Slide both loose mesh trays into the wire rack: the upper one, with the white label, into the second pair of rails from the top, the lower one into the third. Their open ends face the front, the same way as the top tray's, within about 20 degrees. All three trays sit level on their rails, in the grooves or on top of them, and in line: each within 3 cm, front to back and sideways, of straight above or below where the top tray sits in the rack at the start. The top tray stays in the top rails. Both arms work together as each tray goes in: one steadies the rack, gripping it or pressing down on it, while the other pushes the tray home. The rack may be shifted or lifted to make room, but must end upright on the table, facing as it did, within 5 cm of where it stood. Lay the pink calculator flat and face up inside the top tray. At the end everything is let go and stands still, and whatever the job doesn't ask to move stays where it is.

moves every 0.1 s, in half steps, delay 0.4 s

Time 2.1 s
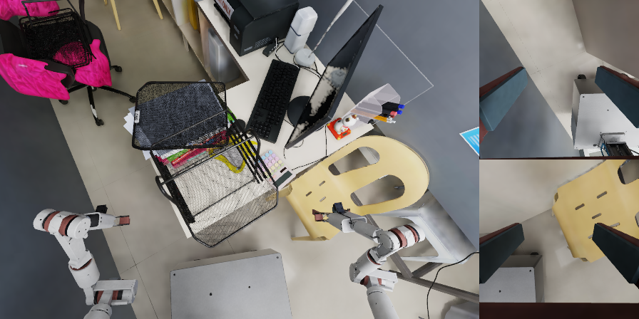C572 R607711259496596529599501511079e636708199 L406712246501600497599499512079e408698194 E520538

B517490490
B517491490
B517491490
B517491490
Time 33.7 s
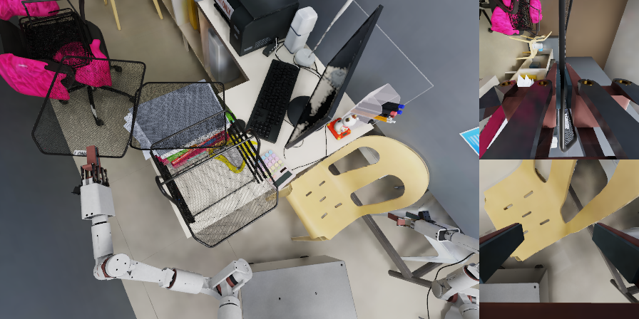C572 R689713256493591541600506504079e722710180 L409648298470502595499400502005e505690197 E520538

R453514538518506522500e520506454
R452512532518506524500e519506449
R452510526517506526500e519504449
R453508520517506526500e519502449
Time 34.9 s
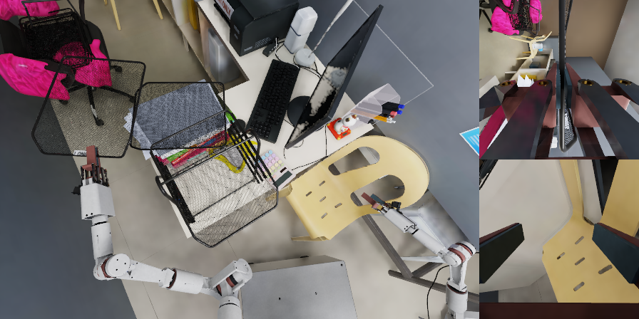C572 R661716278463555575584554502079e734713152 L409648298470502595499400502005e505690197 E520538

hold
hold
hold
hold
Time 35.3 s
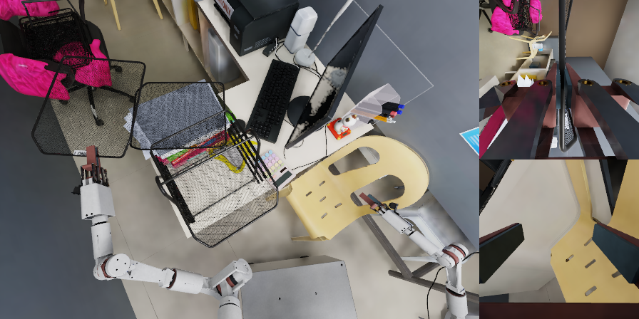C572 R659716277460551577581559503079e735712149 L409648298470502595499400502005e505690197 E520538

R498500499e502500501
R494498499502500505500e504498495
R487496498503502512500e507498486
R484494497503502517500e508498479
R481494493506502520500e511496472
R480492491508504526500e515494463
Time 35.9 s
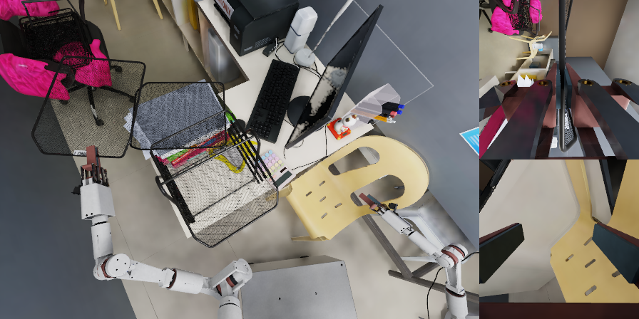C572 R659716277460550577580560503079e735712148 L409648298470502595499400502004e505690197 E520538

R478490485509504528500e517492459
R481488480508504530500e518490458
R485486475506506534500e519488456
R490482471507506537500e520486452
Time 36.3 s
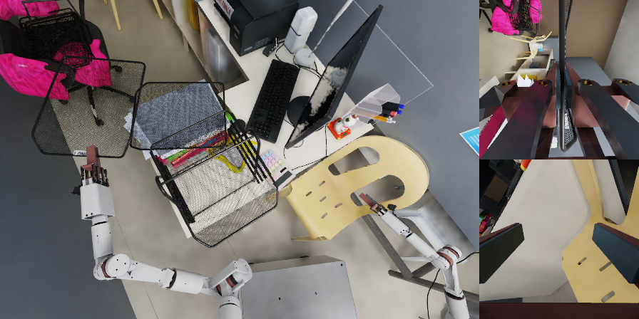C572 R655713277455540580571570504079e737712144 L409648298470502595499400502004e505690197 E520538

R494480466506504538500e520484452
R502482463506506538500e520482452
R509480462506506538500e520480454
R513480459505504536500e518480458
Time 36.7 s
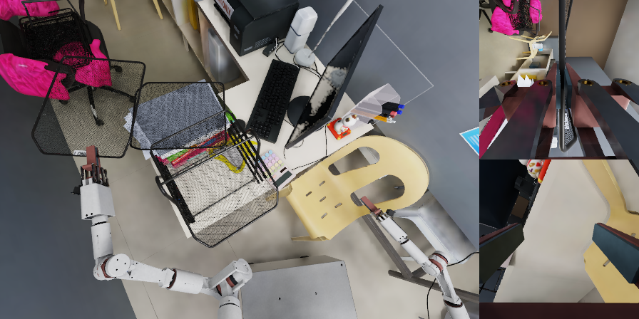C572 R651709273450522584551586507079e741709135 L409648298470502595499400502004e505690197 E520538

R521480461506506534500e517480459
R521482461505506531500e514480462
R522484462504504529500e512482466
R523488466501504525500e511482472
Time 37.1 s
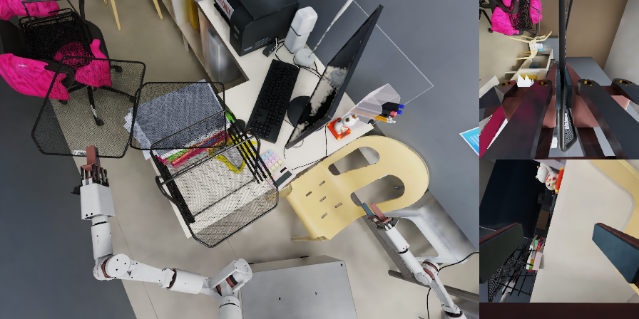C572 R652703266450502587524596511079e745706125 L409648298470502595499400502004e505690197 E520538

R522490473502504519500e510486478
R517492479502502514500e507490486
R508498488501502507500e504494491
R503500495e501498498
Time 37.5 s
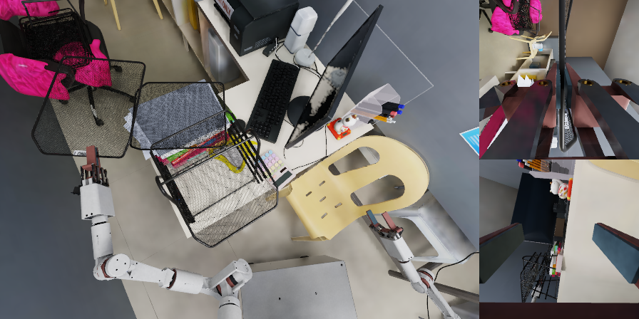C572 R657698257455486588499599515079e748701118 L409648298470502595499400502004e505690197 E520538

hold
hold
hold
hold
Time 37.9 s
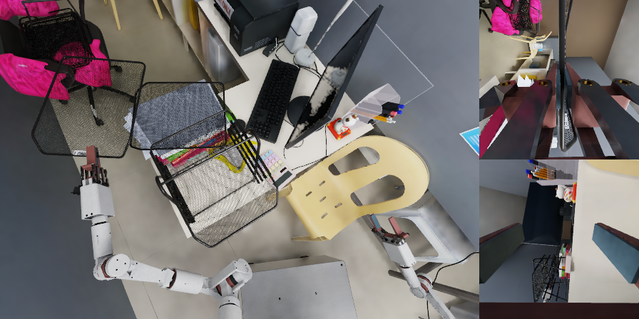C572 R659696254458483589493598516079e750700115 L409648298470502595499400502004e505690197 E520538

R496490498496498498461
R492480494491496496461
R491472491491496496469
R493472492491496496489
R492474494492498494500
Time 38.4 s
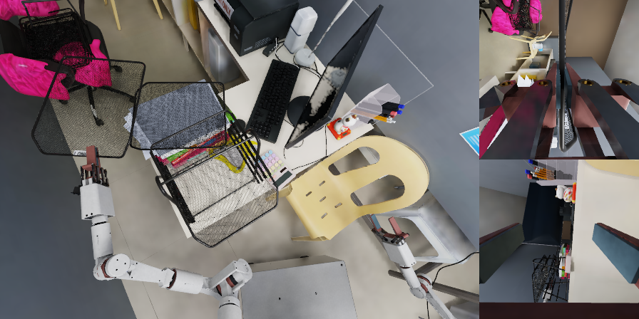C572 R658697254457485589493599514072e750699114 L409648298470502595499400502004e505690197 E520538

R494476495494498495500
R494476493492498498500
R493474492491496496500
R493470492491496496500
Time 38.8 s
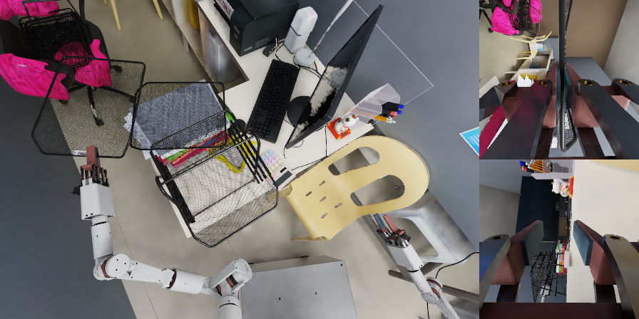C572 R657692252454492588497600507039e749699111 L409648298470502595499400502004e505690197 E520538

R494470493491498496500e449520482
R494472495491498496500e441524485
R494474495493498497500
R497472492495500497500
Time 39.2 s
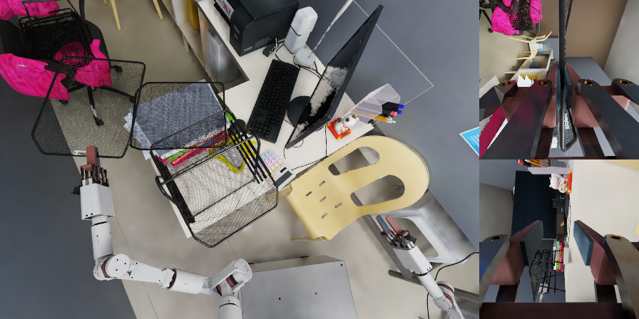C572 R655687250451501587501600500039e741702107 L409648298470502595499400502004e505690197 E520538

R500470491494500499500e412474465
R500468491492500498500
R500468491494500499500
R501468489495500497500e464448483
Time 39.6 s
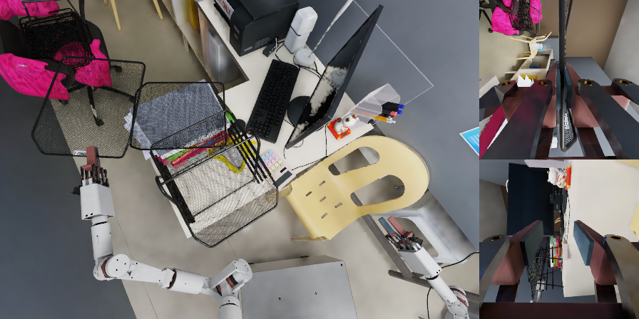C572 R653682249449507586505600494039e727704103 L408648297470502595499400502005e506689196 E520538

R499470488494498495500
R500474491494500499500
R500474491494500499500
R499474488495498497500
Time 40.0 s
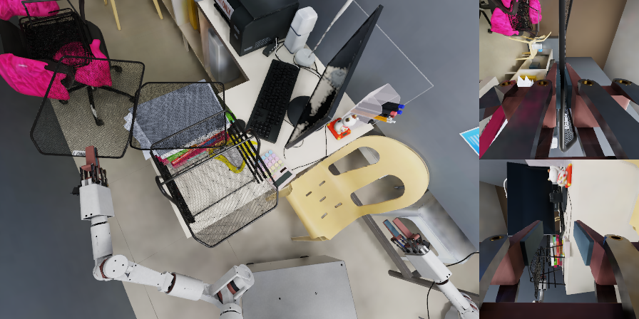C572 R653677246449512585507599490039e713697097 L408648297470502595500400502005e507684192 E520538

R501470489495498496500e511440490
R502470487495500496500
R500472487495500497500
R500472487493498497500e513440491
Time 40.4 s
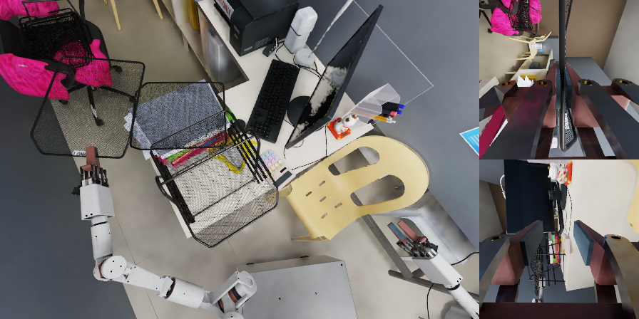C572 R652672245448516584508599486039e709688095 L408648297470502595500400502005e508679188 E520538

R499470488495498497500e520440494
R501480494
R502480492497500496500
R501476489495500496500e487452490
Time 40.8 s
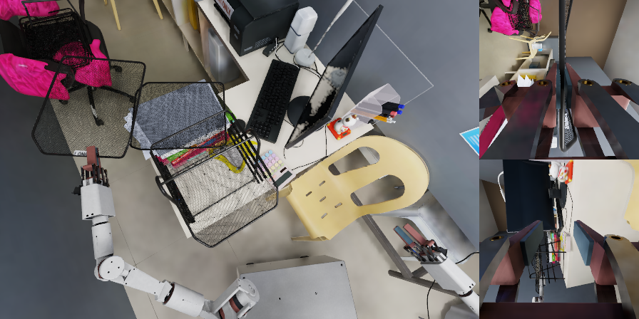C572 R652666242447521582511598482039e708676092 L409648297470502595500400502005e508672183 E520538

R499470488495500497500
R499470488495498497500
R502472487495498497500
R502472487495500497500
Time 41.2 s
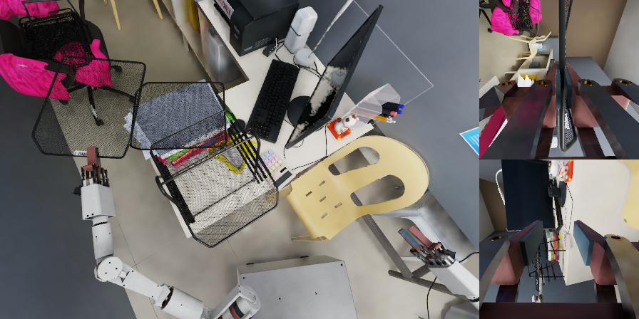C572 R652662240447524582513597480039e709666090 L409648297470502595499400502004e508667180 E520538

R500472487495500497500
R499480493e502466496
R501480494497498496500e501466498
R501478489495498496500
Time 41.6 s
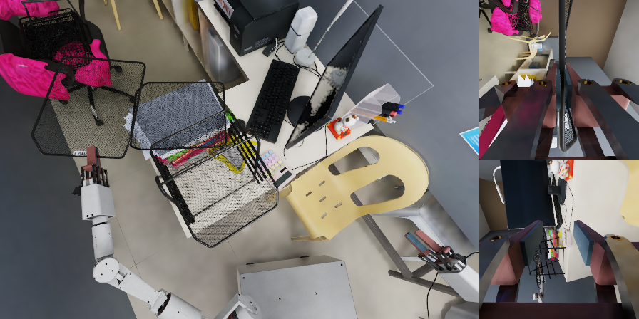C572 R652657237447528580516596476039e708656088 L409648297470502595500400501005e508661176 E520538

R501470489495500497500
R500470487495498497500
R500470487495498497500
R501470489495500497500
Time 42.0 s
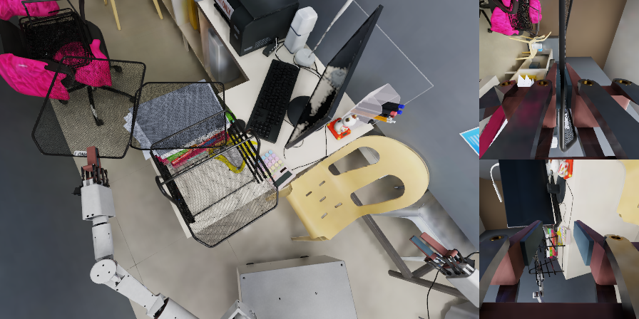C572 R652653235447531579518595474039e707649087 L409648297470502595500400501005e507656173 E520538

R499472488495500497500
R499480493
R501490498
hold
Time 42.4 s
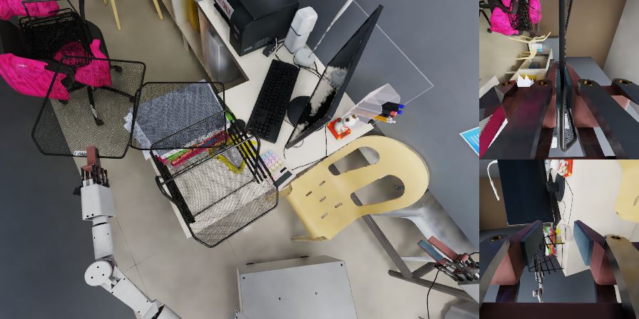C572 R652647232447536577520593470039e707638085 L409648297470501595500400501004e504648168 E520538

Re511498501
Re515498501
Re515498501
L499500497e500502496
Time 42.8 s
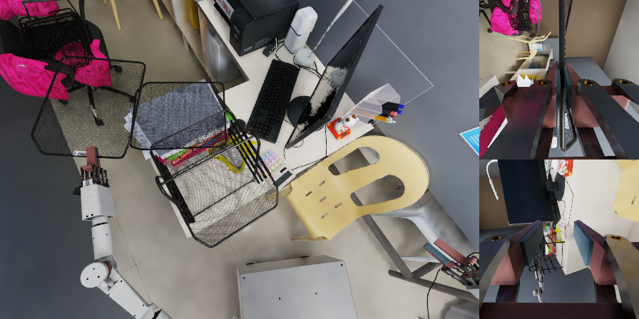C572 R652645231447537576521593469039e705633084 L409648297470502595500400502005e503644167 E520538

L496502489501496503497e502506486
L491506476500490504497e507512470
L491512463499486506497e511518454
L492516452501484507497e513522440
L493516439501480507497e514524429
L497518428501478507497e517524417
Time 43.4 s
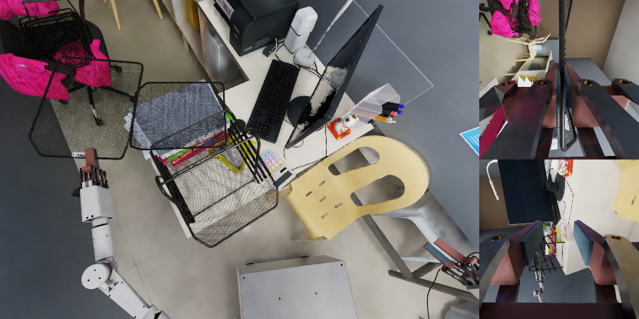C572 R652645231447537576521593469039e705633084 L408648295468501595501400501005e503645164 E520538

L503516419503478508497e519522409
L508518409502476505497e519518403
L513520398503474504497e521514395
L520520392503476504497e520508392
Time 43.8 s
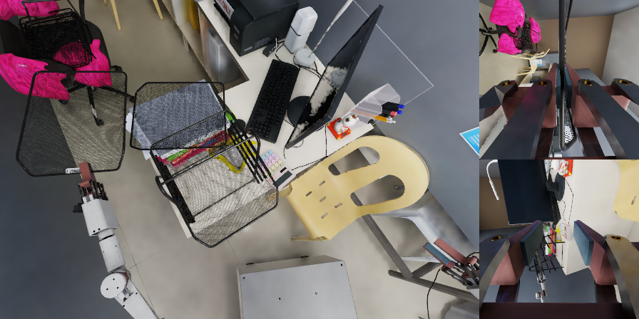C572 R652645231447537576521593469039e705633084 L405650282453497588507400501004e507650149 E520538

L520524383504476497497e522500393
L521524377502472496497e523494396
L523526376501474494497e521490399
L523528376502476492497e521484404
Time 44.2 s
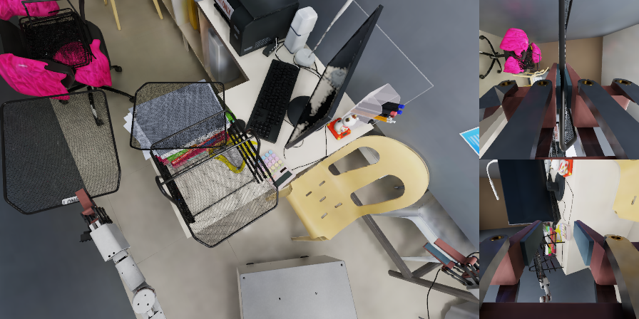C572 R652645231447537576521593469039e705633084 L406652264438493578511401500004e510653131 E520538

L522526380499476493497e519482414
L524524389499478493497e516480424
L520522401499480493497e516480434
L516518419499484493497e511482448
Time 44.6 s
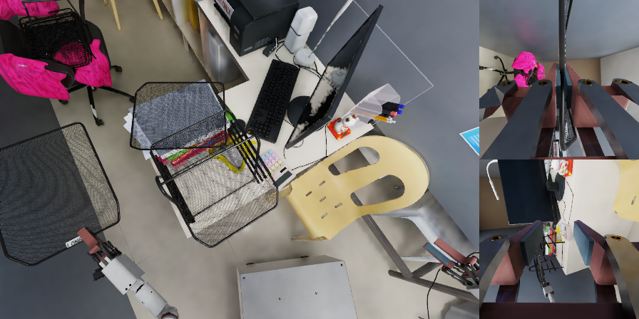C572 R652645231447537576521593469039e705633084 L410658234422494562507400499004e515651108 E520538

L513512440498488495497e509486462
L508506464497494496497e506490478
L504502486e502496490
hold
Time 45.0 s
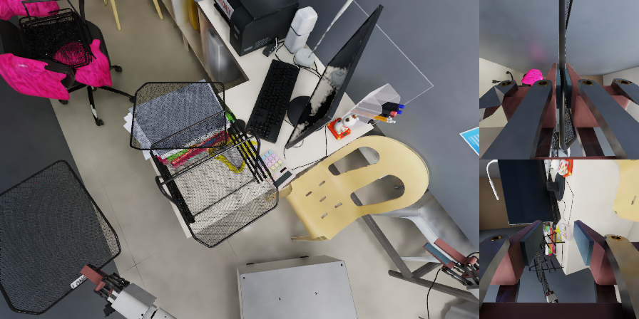C572 R652645231447537576521593469039e705633084 L414662213413499550501400500004e518648095 E520538

hold
hold
hold
L504502497e497498496
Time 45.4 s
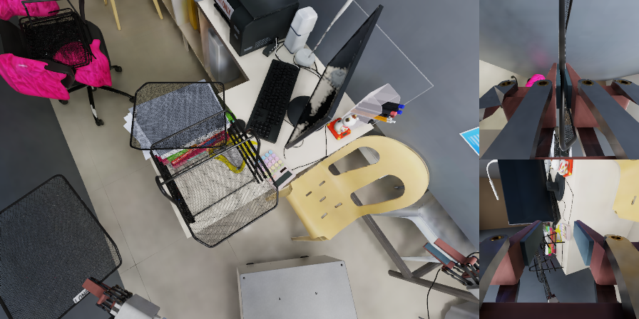C572 R652645231447537576521593469039e705633084 L415663209412501547500400501004e519646090 E520538

L519514487497500501497e491494482
L541530473495500502497e479486461
L562540458494502504497e469478443
L581544441493504506497e463468429
L599546423491506505497e457458418
L613542405494510504497e453448413
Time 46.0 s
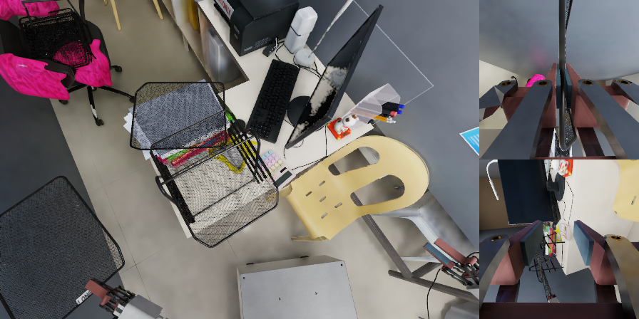C572 R652645231447537576521593469039e705633084 L418665207412501547500400502005e517645088 E520538

L624532388496512503497e451440412
L627520377499512502497e453436418
L624504369501512498497e456434426
L614492366503512495497e459432432
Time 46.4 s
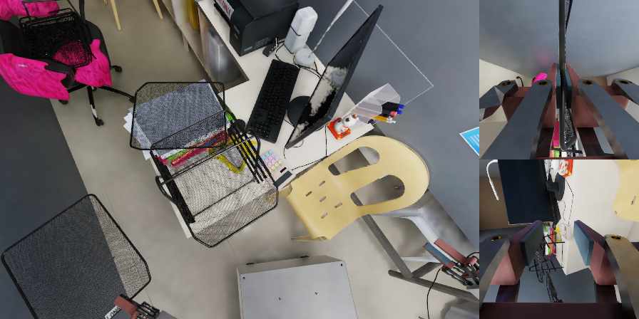C572 R652645231447537576521593469039e705633084 L439674190413499550505400506004e508637071 E520538

L598482372505512494497e463436443
L580476387505510494497e469444454
L558480415503506493497e478458467
L533486449e486474482
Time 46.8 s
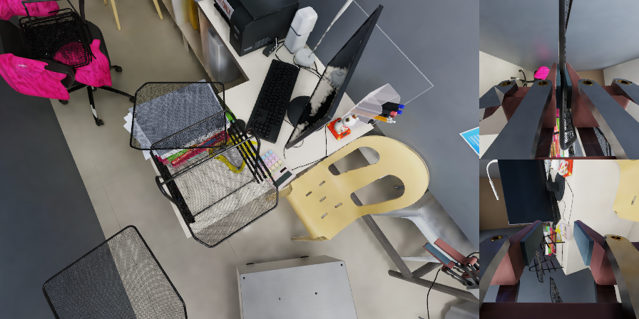C572 R652645231447537576521593469039e705633084 L465675163418499557504400504005e500625056 E520538

L513494482e494490493
L504498497
hold
hold
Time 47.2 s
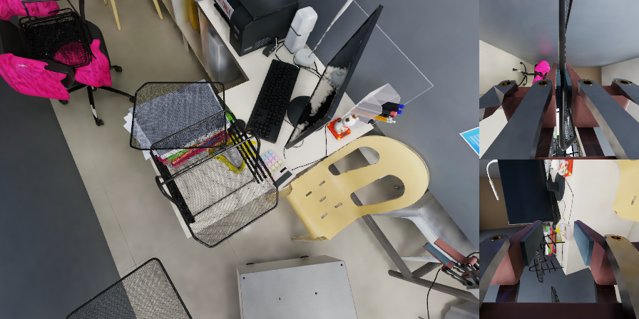C572 R652645231447537576521593469039e705633084 L477671146420500560500400501005e495616049 E520538

hold
L517508506e512510508
L569528526496498500497e550546530
L638544563494496499497e599584567
L697536607496496498497e637608607
L737506648501500498497e657608645
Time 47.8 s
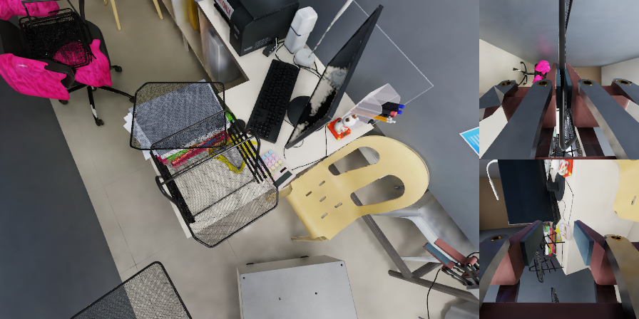C572 R652645231447537576521593469039e705633084 L478671145420500561500400501005e497617050 E520538

L750460674506506496497e657588668
L730420669512510499497e641558669
L683406638515510501497e611528644
L610430585511506501497e569510593
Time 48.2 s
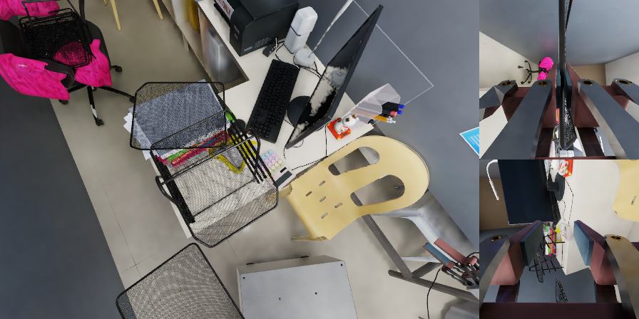C572 R652645231447537576521593469039e705633084 L516678164419502559502400506004e520634069 E520538

L544468534e529502538
L508492506
hold
hold
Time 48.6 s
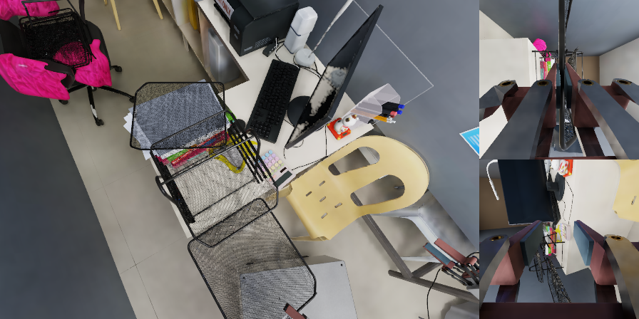C572 R652645231447537576521593469039e705633084 L555662192423497564502400498005e542644095 E520538

hold
R493500506e495506506
R471498519500496504500e489522528
R441490541501494512500e486540558
R413484558502492514500e482556584
R387476570504488515500e476562611
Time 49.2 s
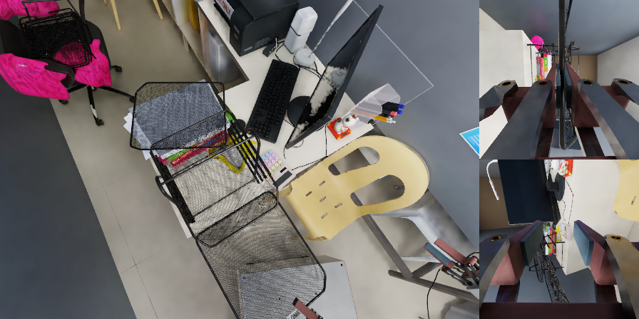C572 R652645232448538576521593469039e704635087 L555661193423497564502400498005e545644098 E520538

R367464579504486515500e474564634
R354454579506484512500e472556653
R349446577507482508500e470544665
R349442572507482503500e470530672
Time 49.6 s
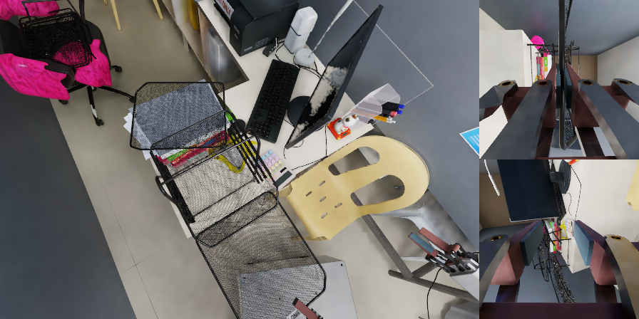C572 R635643243440532573514594470039e701643102 L555661193423497564502400498005e545644098 E520538

R358440566508482497500e470514672
R372440559510484494500e472500662
R392446551511488492500e477488642
R414456541511492492500e483482616
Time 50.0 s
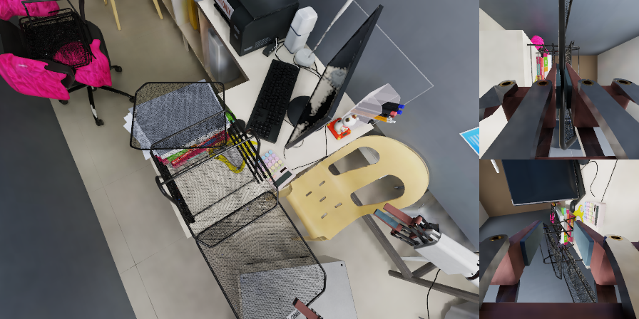C572 R604634258430526566511596474039e695652133 L555661193423497564502400498005e545644098 E520538

R439466531508494493500e486482586
R465478519504498495500e491488551
R486490507e498494519
R497498501
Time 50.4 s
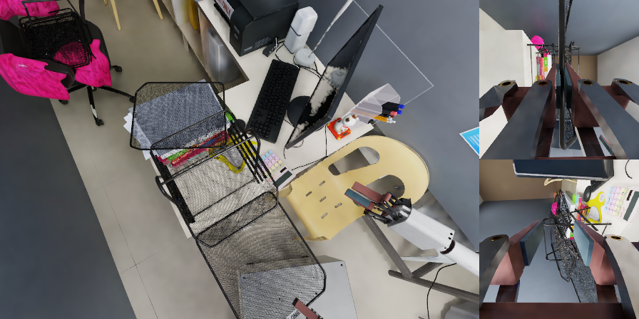C572 R582624269426526561519597482039e690652161 L555661193423497564502400498005e545644098 E520538

R500498500
hold
hold
R489500504499498502500e498498508
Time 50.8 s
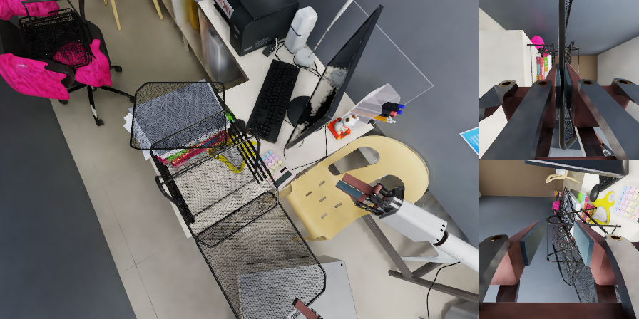C572 R577622271426526561521596484039e688650171 L555661193423497564502400498005e545644098 E520538

R457500511496498505500e484490528
R415500520492496507500e466480553
R378498524489494508500e447468574
R356498529488494507500e436454589
R343498528488494506500e428440596
R343500528492496503500e425428597
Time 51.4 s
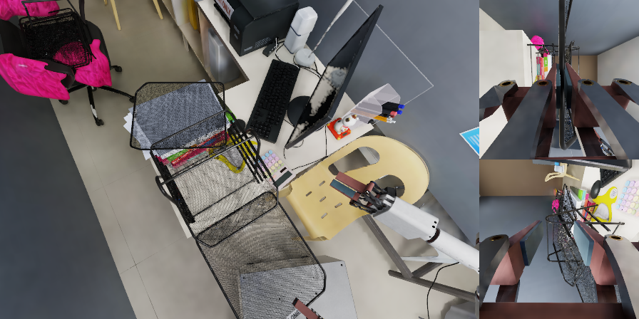C572 R571623273424526560519596481039e686649175 L555661193423497564502400498005e545644098 E520538

R354502528496498498500e426420591
R375504531e431416580
R399500536503500495500e437418568
R426498540503502493500e447426552
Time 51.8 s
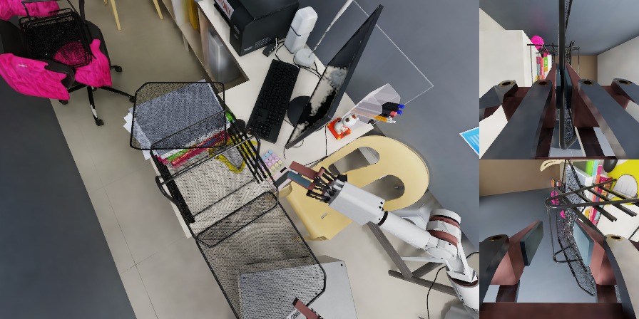C572 R537624280421528554513595471039e671637194 L555661193423497564502400498005e545644098 E520538

R449492533504504495500e461442537
R473494520e479464521
R489496508e494486508
hold
